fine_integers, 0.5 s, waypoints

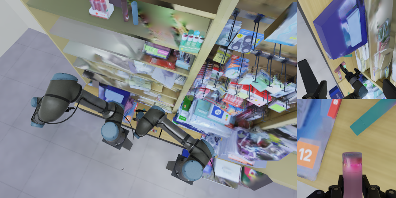R 294 273 76, 4 17 -98, 40 -91 -14, 31. L 100 740 586, 48 -42 -77, 81 -12 57, 88. Camera -68 -25 1875, 34 15 -93, 41 -91 0
29406,27278,7613,-29165,-6026,-1071,3121,10023,74031,58609,19501,14990,1730,8756

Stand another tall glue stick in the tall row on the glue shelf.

30391,26926,12123,-28476,-5877,-1225,27,10038,74038,58609,19505,14985,1733,8760
